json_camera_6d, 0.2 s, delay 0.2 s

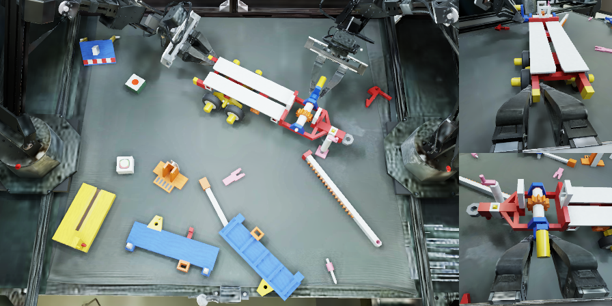R 209 -146 1032, -43 87 24, -88 -46 11, 17. L -43 -234 1087, 85 52 9, -47 83 -31, 10. Camera 993, 0 -35 -93
{"right": {"position": [0.209, -0.146, 1.032], "rotation": [-0.208, 0.162, -0.965, -0.879, -0.463, 0.112], "gripper": 0.017}, "left": {"position": [-0.043, -0.234, 1.087], "rotation": [0.238, -0.222, -0.946, -0.469, 0.826, -0.312], "gripper": 0.010}}

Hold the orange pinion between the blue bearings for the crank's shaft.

{"right": {"position": [0.207, -0.145, 1.029], "rotation": [-0.203, 0.185, -0.962, -0.879, -0.467, 0.096], "gripper": 0.000}, "left": {"position": [-0.043, -0.235, 1.088], "rotation": [0.237, -0.223, -0.946, -0.468, 0.827, -0.312], "gripper": 0.000}}
